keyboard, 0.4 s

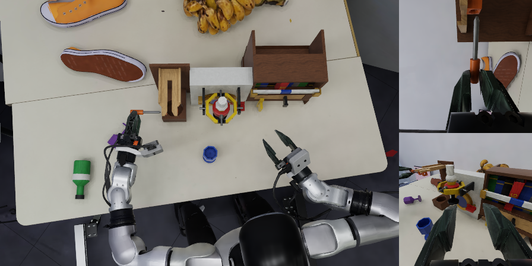R 192 901 167, -59 9 80, 81 0 59, 38. L -173 911 236, 17 1 99, 0 100 -1, 13. Camera 1106, 0 98 20, 100 0 0

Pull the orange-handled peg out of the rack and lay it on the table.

L> d1 f2 s1 k1 x13
